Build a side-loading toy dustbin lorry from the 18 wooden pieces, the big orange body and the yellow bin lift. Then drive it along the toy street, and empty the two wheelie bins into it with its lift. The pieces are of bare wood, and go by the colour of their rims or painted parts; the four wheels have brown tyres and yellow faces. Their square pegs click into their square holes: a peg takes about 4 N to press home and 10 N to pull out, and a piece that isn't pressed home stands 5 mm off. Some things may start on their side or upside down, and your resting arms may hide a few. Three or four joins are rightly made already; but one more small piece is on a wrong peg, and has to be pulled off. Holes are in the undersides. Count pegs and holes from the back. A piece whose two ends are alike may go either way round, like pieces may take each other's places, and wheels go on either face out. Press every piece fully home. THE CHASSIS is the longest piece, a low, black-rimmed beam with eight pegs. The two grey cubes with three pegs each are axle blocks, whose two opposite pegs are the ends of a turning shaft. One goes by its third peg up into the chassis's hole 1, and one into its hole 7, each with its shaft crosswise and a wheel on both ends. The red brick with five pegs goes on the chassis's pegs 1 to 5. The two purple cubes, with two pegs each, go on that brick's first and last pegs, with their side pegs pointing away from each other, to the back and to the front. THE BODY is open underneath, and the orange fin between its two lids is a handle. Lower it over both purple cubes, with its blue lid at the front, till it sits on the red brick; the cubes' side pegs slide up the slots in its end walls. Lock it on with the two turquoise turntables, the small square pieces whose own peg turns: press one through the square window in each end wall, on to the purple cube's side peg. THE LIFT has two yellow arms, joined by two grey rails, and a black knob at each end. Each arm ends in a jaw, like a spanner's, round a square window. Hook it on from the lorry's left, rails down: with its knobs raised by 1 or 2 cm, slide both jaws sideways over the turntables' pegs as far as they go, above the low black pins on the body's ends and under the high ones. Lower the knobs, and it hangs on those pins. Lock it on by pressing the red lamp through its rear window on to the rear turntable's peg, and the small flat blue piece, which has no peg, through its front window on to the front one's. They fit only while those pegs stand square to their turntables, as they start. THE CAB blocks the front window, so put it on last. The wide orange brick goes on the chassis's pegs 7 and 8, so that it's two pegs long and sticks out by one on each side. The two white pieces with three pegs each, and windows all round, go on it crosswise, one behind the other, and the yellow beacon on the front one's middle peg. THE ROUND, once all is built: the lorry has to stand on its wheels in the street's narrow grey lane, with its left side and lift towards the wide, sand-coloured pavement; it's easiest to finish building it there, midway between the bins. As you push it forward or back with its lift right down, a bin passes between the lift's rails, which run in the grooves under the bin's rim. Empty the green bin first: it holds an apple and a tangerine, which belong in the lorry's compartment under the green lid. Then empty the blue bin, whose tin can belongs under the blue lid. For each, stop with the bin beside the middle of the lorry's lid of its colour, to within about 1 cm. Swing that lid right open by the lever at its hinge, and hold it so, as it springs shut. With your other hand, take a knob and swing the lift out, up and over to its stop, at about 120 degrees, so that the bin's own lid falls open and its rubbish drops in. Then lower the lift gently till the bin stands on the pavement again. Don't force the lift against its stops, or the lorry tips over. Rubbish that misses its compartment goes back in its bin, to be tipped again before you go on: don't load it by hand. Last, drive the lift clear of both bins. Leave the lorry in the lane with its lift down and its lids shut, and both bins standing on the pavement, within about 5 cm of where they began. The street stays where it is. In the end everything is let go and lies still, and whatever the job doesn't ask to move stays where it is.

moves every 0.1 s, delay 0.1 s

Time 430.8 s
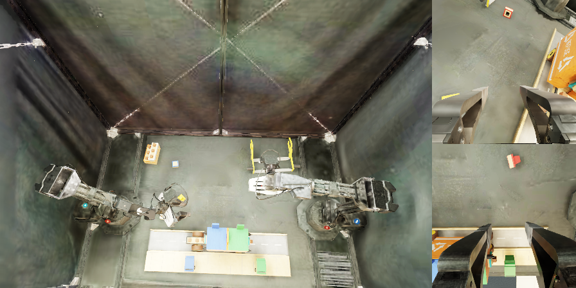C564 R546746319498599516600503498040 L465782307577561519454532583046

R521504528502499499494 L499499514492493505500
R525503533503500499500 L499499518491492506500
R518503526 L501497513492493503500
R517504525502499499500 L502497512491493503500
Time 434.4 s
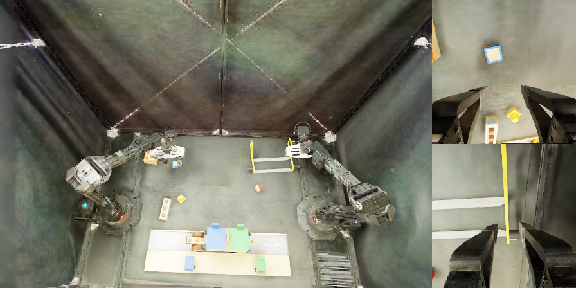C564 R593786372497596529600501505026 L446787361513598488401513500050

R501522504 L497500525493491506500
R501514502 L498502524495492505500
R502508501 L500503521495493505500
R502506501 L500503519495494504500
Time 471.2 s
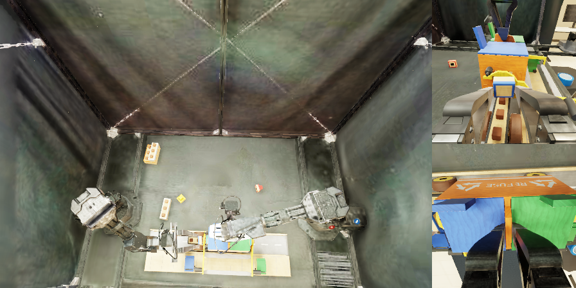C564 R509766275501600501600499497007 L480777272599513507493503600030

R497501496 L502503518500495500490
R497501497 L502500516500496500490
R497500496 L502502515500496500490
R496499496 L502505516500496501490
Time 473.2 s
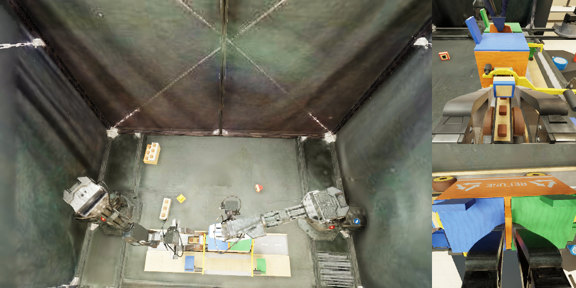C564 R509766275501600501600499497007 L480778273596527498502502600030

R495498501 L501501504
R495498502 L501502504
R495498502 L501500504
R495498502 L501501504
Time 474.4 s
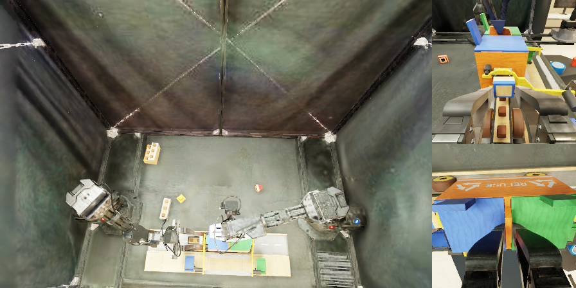C564 R509766275501600501600499497007 L480778273598522499501502600030

R496496497 L501502507499495501490
R497497497500500502494 L501505509500496501490
R496496497 L501505509
R496497498 L501504507
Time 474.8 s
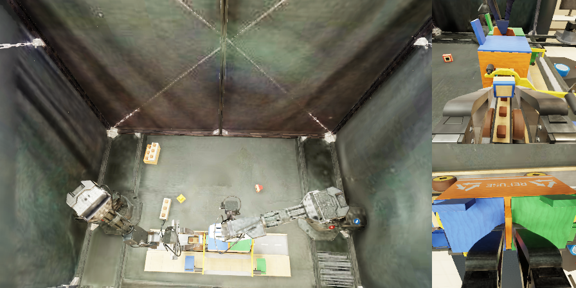C564 R509766275501600501600499497007 L480778273597522502498503600030

R496496498 L500504508
R496495498 L502503507500499500490
R495497499 L501504507
R495497501 L502502506500501499490
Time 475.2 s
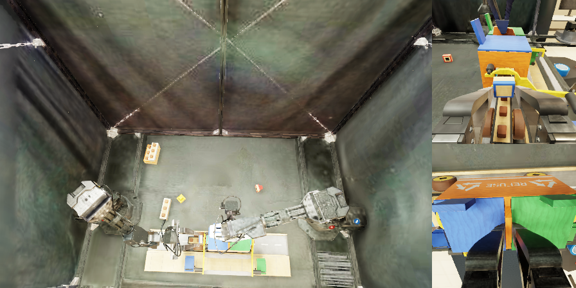C564 R509766275501600501600499497007 L480778273598522501498502600030

R494498503500502502494 L502502505500502499490
R495499502 L503501504500502498490
R495499502 L504500503500502498490
R494498502 L504499501
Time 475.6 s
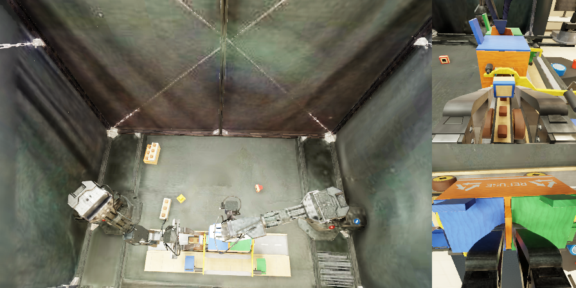C564 R510766275501600501600499497007 L480778273598521497502502600030

R494500502 L503497499500501499490
R494499502 L504496499
R494499503 L504496500
R494499503 L504496500
R494499502 L504496499
R494499503 L505496500
R494499503 L504496500
R494499503 L504497501
R494499502 L504496501
R494498502 L503497500
R494499503 L504496500
R495500502 L504496501
R494499502 L504496500
R494499503 L504496500
R494500502 L504496500
R494499502 L504497500
R498499499500501501494 L502500502
R501500496500500500494 L500501503500499500490
R502501497 L500501503
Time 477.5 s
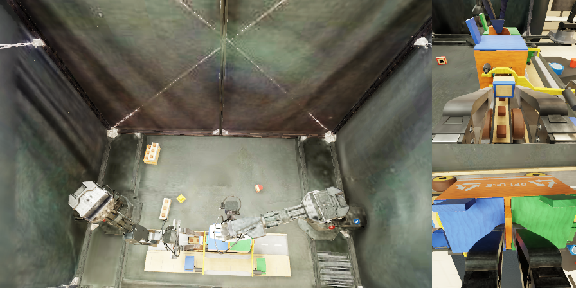C564 R510766275501600501600499497007 L481779272598521496504502600030

R501501496 L500500503496499500490
R502500496500500499494 L500499504493499500490
R502500497 L500500504491499500490
R501501497 L500499505490499500490
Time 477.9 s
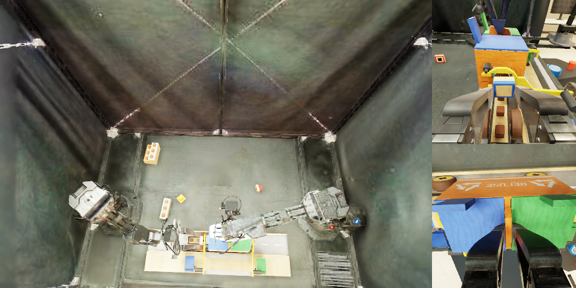C564 R510766275501600501600499497007 L481779272598520495503509600030

R499500498 L500499505490499500490
R498500499500501501494 L500498504491499500490
R496499501 L501497504493499500490
R494498502500501502494 L501497505495499499490
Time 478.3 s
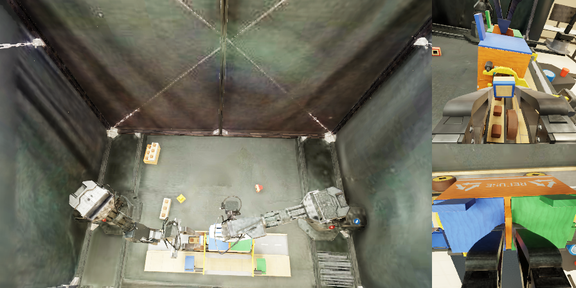C564 R510766275501600501600499497007 L481779272598520493503519598030

R493498502 L502495502499499498490
R492498502500501503494 L503494502503499498490
R492498501500501503494 L503495503503499498490
R492498502500502503494 L504494504
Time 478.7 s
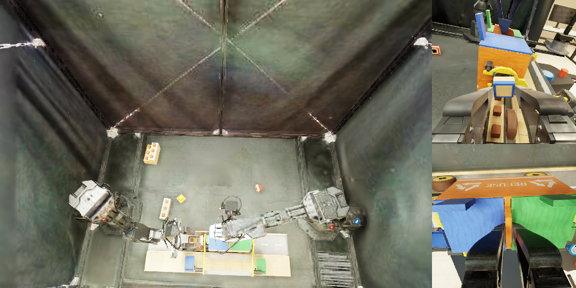C564 R510766275501600501600499497007 L481779273598520493503518598030

R492497502500501503494 L504494504
R492498502500501503494 L504494503
R492497503500502503494 L503494503
R492498503501502503494 L504495504
R492498502500501503494 L504495504
R492498501500501503494 L504494503
R492499502500502503494 L504494504
R492497503500502503494 L504494503
R492498502 L504495504
R492498502 L504493503
R492498502500501503494 L504494504
R494497500 L500497501501499499490
R496496498 L497501500502500500490
R497496497500500502494 L494502499
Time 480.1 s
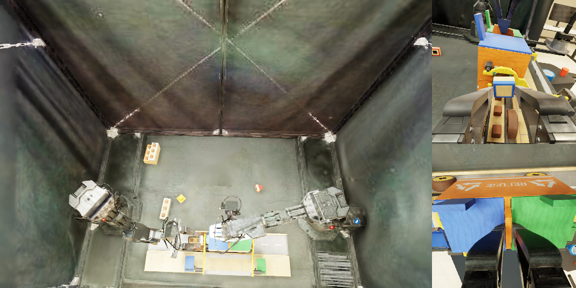C564 R510766275501600501600499497007 L481779273598520493503517598030

R497496497 L496502500
R497494498 L495502499503499499490
R496495498 L493503499505497498490
R496496498 L491504498508495496490
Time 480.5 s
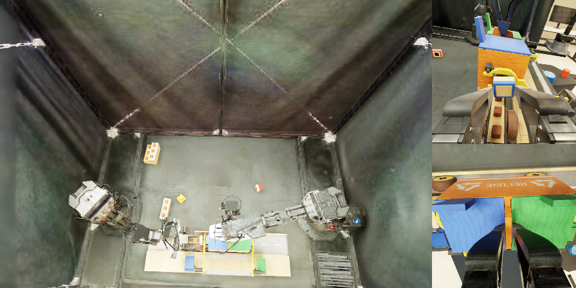C564 R510766275501600501600499497007 L480778272598518496502515599030

R497495498 L491503498509493494490
R497496498 L493502498507495495490
R497496499 L494502499505496497490
R497495498 L495501501505496497490
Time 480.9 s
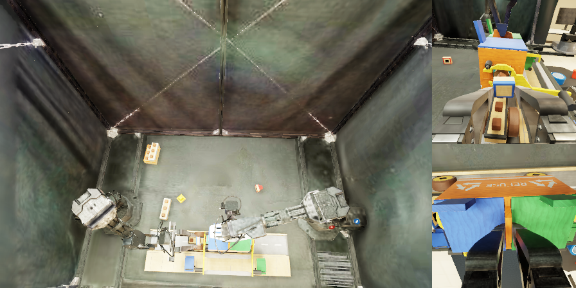C564 R509766275501600501600499497007 L477778272599512503496506600030

R497496498 L496501499503498498490
R497496498 L498501498
R497496497 L499502499
R497496498 L499502499
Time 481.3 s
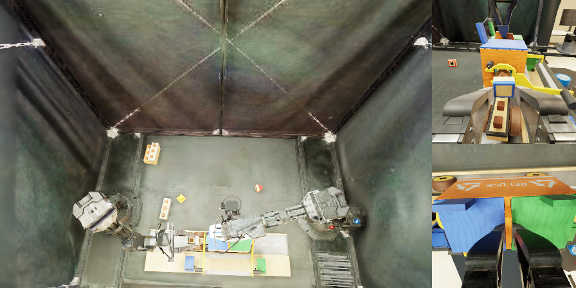C564 R509766275501600501600499497007 L476778272599510505494504600030

R496496498
R497495498 L499502500
R496495498
R497496498 L499502499
R497495498
R497496498
R497495498 L499502498
R497495498 L499502500
R497496498
R497495498
R497495497
R497495498
R497496498
R497496498
R497495498
R497496498
R497495498
R497496499
R497495499
R497496497
R497494497
R497496499500501501516
R497495499500501502516
R497496498500501502512
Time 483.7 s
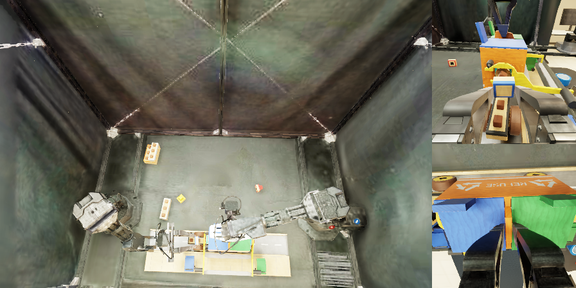C564 R509766275501600501600499497020 L476779272599510505494503600030

R496495498
R496495498
R497495499
R497495498
R496485499500500501500
R494476500500499501500
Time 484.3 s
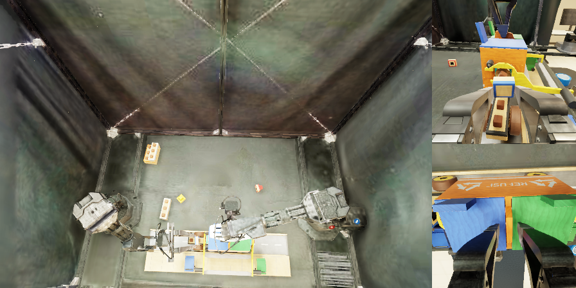C564 R509765275500600501600500497021 L476779272599510505494503600030

R487478501501492501500
R480488502502486501500
R476494502502482502500
R475495503502481502500
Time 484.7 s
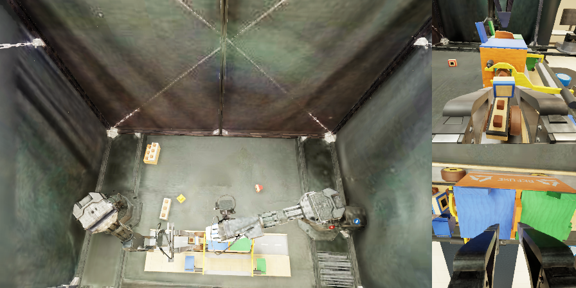C564 R505761274500600502599500514021 L476779272599510505494503600030

R474496504502481502500
R474496503503482502500
R474496505503482503500
R477496503502483502500
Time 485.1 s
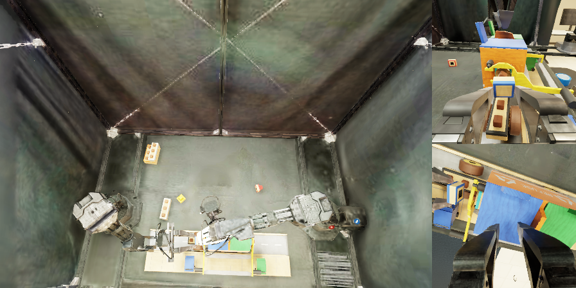C564 R497761275498600505592500539021 L476779272599510505494503600030

R482494503501488502500
R484494503501491503500
R486494501501491503500
R486495502501492502500
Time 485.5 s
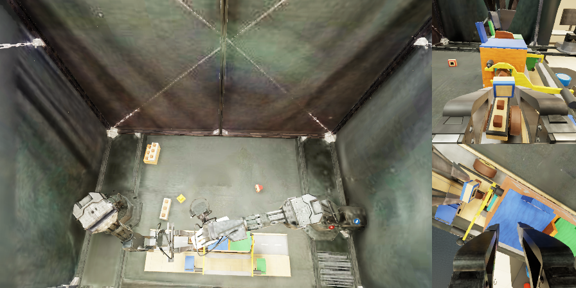C564 R492761275497600506584500554021 L476779272599510505494503600030

R487494502501493502500
R490494503501496502500
R489494504501496503500
R489494503501494503500
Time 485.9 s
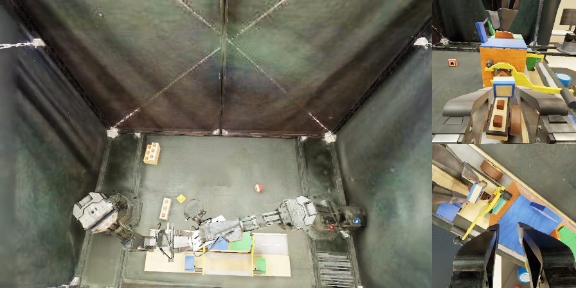C564 R489761275497600506580499561021 L476779272599510505494503600030

R490495502501495502500
R493494502
R495493502
R496494503
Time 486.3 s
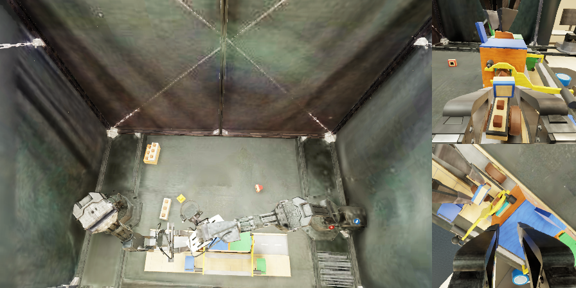C564 R487761275497600507576498565021 L476779272599510505494503600030

R497495502
R497494502
R497494502
R497494502500501503500
R497494502
R497493503
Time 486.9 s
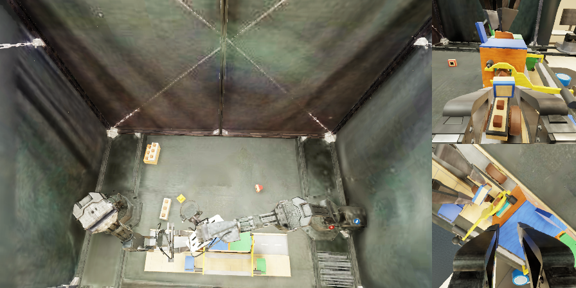C564 R487761275496600507576499565021 L476779272599510505494503600030

R498494502
R499494501
R498494502
R498494502
R499494503
R498493502
R498494502
R498493503
R498494502
R498493503
R498493502
R498494502
R499494503
R498494504
R499494503
R498494502
R504491501499505502500 L500501500504499500490
R509489499499508501500 L500501501508499500490
R514484499498514502500 L500501499513500500490
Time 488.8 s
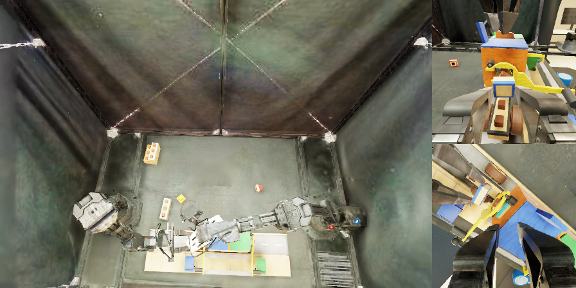C564 R488762276498600507578498562021 L476779273599510507493499600030

R518479499498517503500 L501501498516500501490
R521478498497519503500 L502501497519499501490
R522479498497520502500 L502501496519499500490
R522480497497520502505 L502502497518499500490
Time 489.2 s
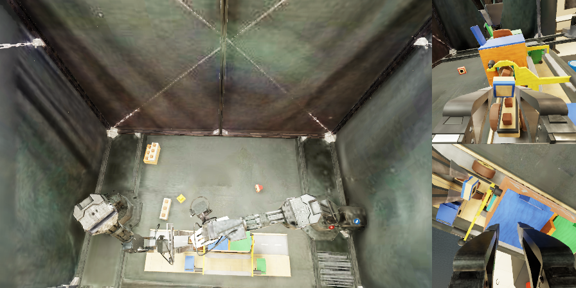C564 R495759276499600505590499543021 L476780273599510510493476597030

R522482498498521501505 L502501497518500500490
R522480497497520502500 L502501497514500500490
R523481496497520502500 L503499497510499499490
R522482496498520502500 L502499495505500499490
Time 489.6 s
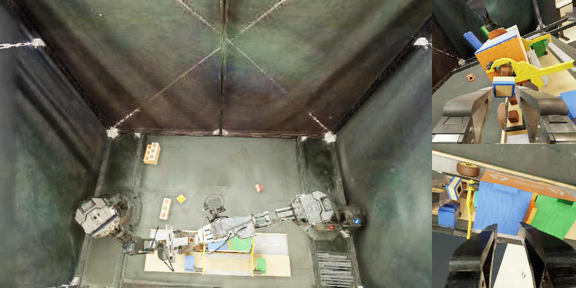C564 R502755275500600503598499518026 L476780274599509513492457590030

R521484496498519501500 L502498496
R518494498498515501500 L502499496
R514503498498511501500 L502500496
R508514498499506501500 L502499495
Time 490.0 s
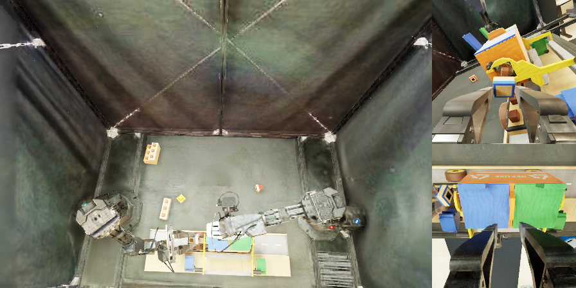C564 R508754275501600501600499499026 L476781274599508513492456589030

R504517498500503502500 L501498495
R501511498 L501499495
R500509498 L502499496
R500508498 L502499496
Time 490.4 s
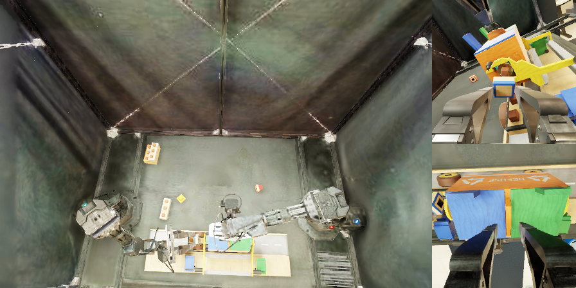C564 R509760275501600501600499497026 L476781273599508513492456589030

R501508499 L503498497
R500505499 L502498496
R500504499 L502499496
R500503499 L502499496
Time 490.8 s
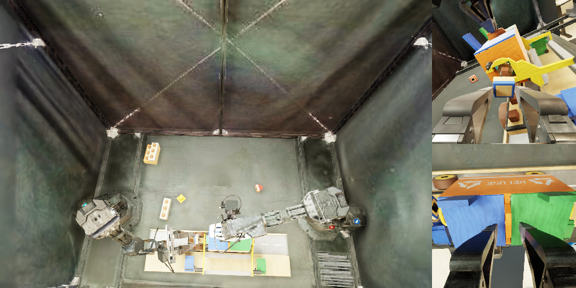C564 R509765275501600501600499497026 L476781273599508513492456589030

R500503498500502501500 L502498496
R500503498 L503498495
R500502498 L502499496
L502499498
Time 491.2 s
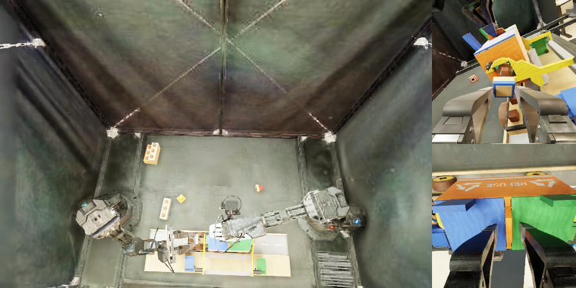C564 R509767275501600500600499497026 L476781273599508513492456589030

L502499496
R500498499500501500474 L502498496
R500498499500501500474 L502499496
R500497498500501500488 L502499496
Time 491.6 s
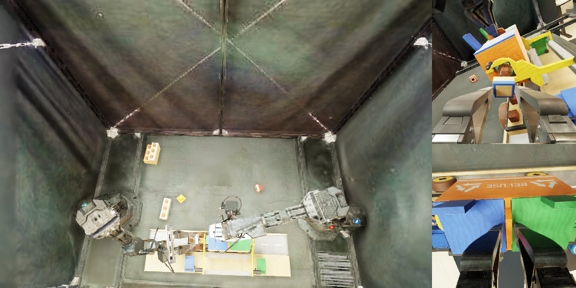C564 R509767275500600500600500496007 L476781273599508513492456589030

R500498499500501500494 L502499497
R500497499500500500494 L502499496
R499498499500500500494 L503498496
R499498499 L502499496
R499498498 L502500497
R500498498 L502498497
L502499496
R499498499 L502498495
R499498498 L502498495
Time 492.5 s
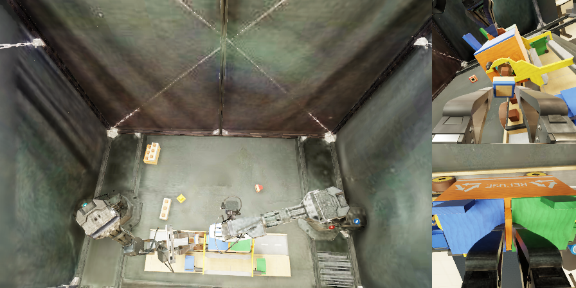C564 R510767275501600501600499496007 L476781273599508513492456589030

R499498499 L502498497
R499498499 L502499496
R499498498 L502498495
R499498498 L502499497
R499498499 L502499496
R498498500 L502499497
R499498499 L502499496
R498498500 L502499496
R499498499 L502499495
R499498499 L502499496
R498497498 L502500496
L502499496
R499498499 L502499496
R499498499 L502499497
R499498499 L502498496
R498497500 L502499496
R498498499 L502499495
R499498499 L502499496
R499497498 L502499497
R499498499 L502499496
R498498499 L502499497
R499498498 L502500496
R498497499 L502498497
R499498499 L502498497
R499498499 L502499496
R498497498 L504499498
R499497499 L508498498
R499500499 L511498497
R499502498500500500494 L511499498
R500502500 L510499500
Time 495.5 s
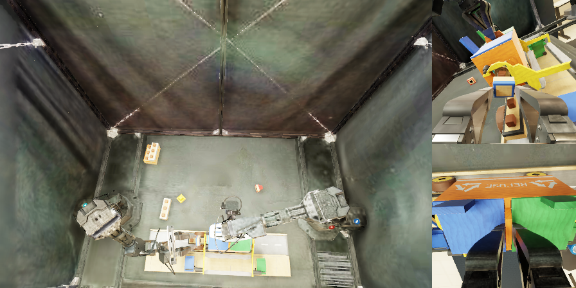C564 R510767275501600501600499496007 L478780272599508512493456589030

R500502499 L510498500
R499502502 L509499500
R497502504501501500494 L509498500
R497503505 L507496497499501499490
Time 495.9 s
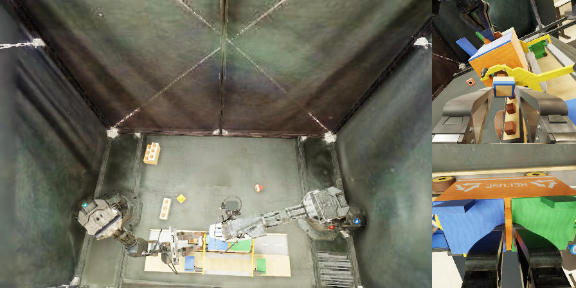C564 R510767275501600501600499496007 L480780272599508512493456589030

R497503504 L505490493499502497490
R497504504 L504489495499501497490
R497504504 L503489495
R498503503 L504486498498500497490
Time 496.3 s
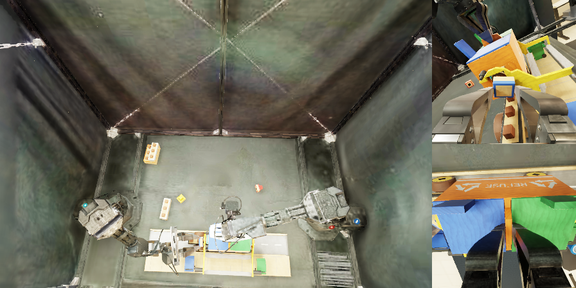C564 R510767275501600501600499496007 L481780271599508511494455589030

R498504503 L505484500498499497490
R498505502 L505486500498499497490
R498504502 L504486499498499497490
R499505501 L504486503498499497490
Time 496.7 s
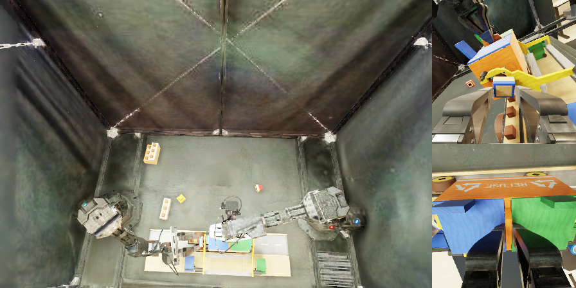C564 R510767275501600501600499496007 L481779271599508511494455589030

R499505500 L504487506498498497490
R498504499 L504488506498498497490
R499504500 L504488506498498496490
R498504500 L504489509498498497490
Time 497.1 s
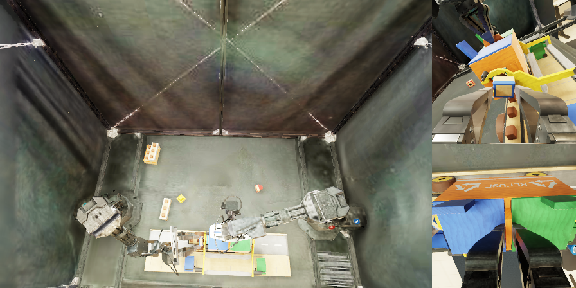C564 R510767275501600501600499496007 L481779271599508511493455589030

R498503500 L505489512498497497490
R498504500 L504490511498497497490
R498504499 L505490509498497497490
R498503500500501500494 L504493511498497498490
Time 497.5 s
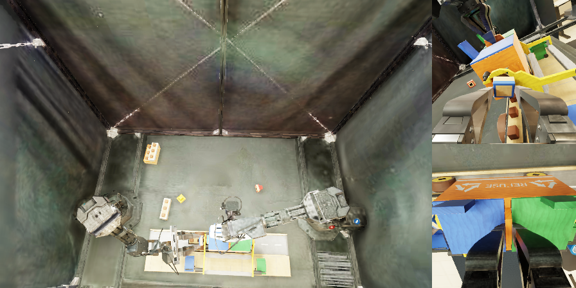C564 R510767275501600501600499496007 L481778272599508511493455589030

R497501499 L504496514499496499490
R497502499 L504497514499496499490
R497504499 L504496512499497499490
R497503499 L506494510498497498490
R496502499 L506494509498497498490
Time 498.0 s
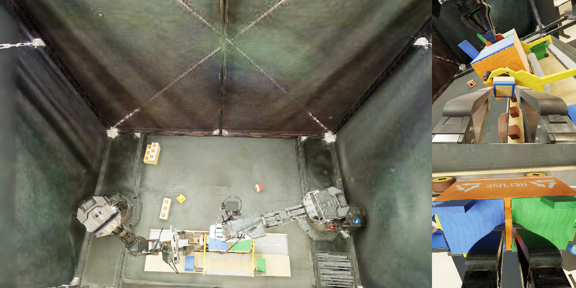C564 R510767275501600501600499496007 L481778272599508511494455589030

R497502499 L507494509498496498490
R497502500 L506494510498496498490
R496502502 L506495506499499503490
R496501503500501501494 L505496502500502509490
R495499504 L504495503500505510490
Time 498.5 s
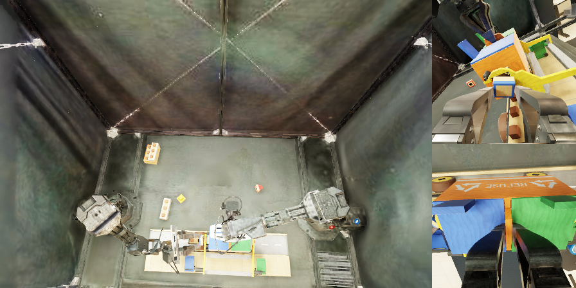C564 R510767275502600501600498496007 L481778272599513510497454589030

R495500504 L503497503499508509490
R495499503 L504498500499502507490
R495501504 L505497498500494505490
R495500504 L505496495499492502490
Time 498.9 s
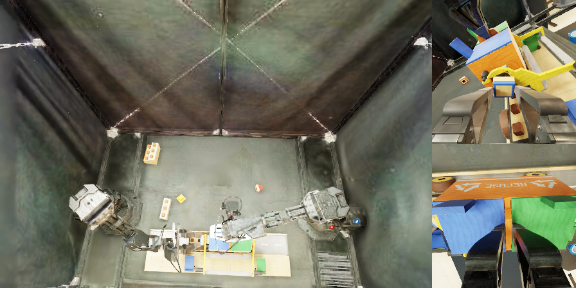C564 R510767275502600501600498496007 L481779273597524508504453588030

R495499503 L504494498498497499490
R495499504 L504494501498503497490
R495500503 L504495501499504497490
R494499504 L504494501499502498490
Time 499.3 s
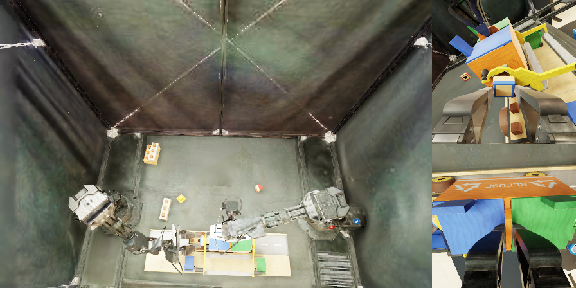C564 R510767275502600501600498496007 L481779272597524508504454589030

R494499504 L503494500
R494499504 L504494500
R494500503 L504494501
R494499504 L503494501
